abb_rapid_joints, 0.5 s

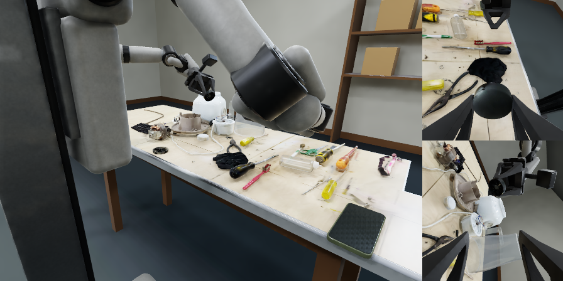R joints -5 49 -17 -98 -33 -66 -10, 403 -92 195, 19 98 -9, 33 2 94, 56. L joints -24 49 -26 -104 25 20 -81, 428 84 199, -24 -83 -50, -96 12 26, 40. Camera -205 -538 337, 68 65 -34, 69 -72 0
T_ROB_R: MoveAbsJ [-4.7,49.2,-16.8,-97.8,-33.4,-66.1,-10.1], vmax, fine, tool0;
T_ROB_R: g_MoveTo 55.7;
T_ROB_L: MoveAbsJ [-23.9,49.3,-26.1,-104.4,24.9,19.6,-81.5], vmax, fine, tool0;
T_ROB_L: g_MoveTo 39.8;

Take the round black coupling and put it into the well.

T_ROB_R: MoveAbsJ [-11.4,54.7,-19.8,-97.4,-28.7,-64.1,-16.9], vmax, fine, tool0;
T_ROB_R: g_MoveTo 57.2;
T_ROB_L: MoveAbsJ [-27.6,50.8,-27.1,-102.5,18.1,18.5,-83.4], vmax, fine, tool0;
T_ROB_L: g_MoveTo 29.4;
